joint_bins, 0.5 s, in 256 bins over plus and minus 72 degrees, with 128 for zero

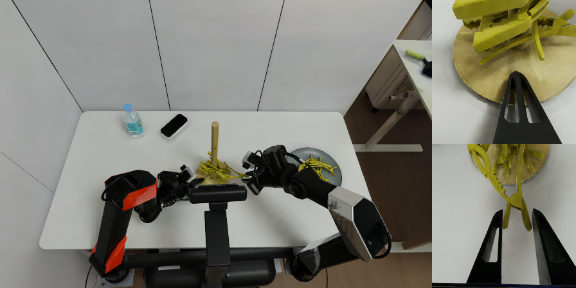R joints 36 82 -53 16 12 -17, 246 -124 121, 37 57 -74, 82 -57 -2, 23. L joints -43 118 -18 -82 -12 8, 285 36 15, 54 -76 -37, -82 -57 -2, 0. Camera -151 5 953, 54 -2 -84, -1 -100 2

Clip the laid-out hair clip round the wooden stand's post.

128 130 128 126 128 128 0 128 128 128 128 128 128 0
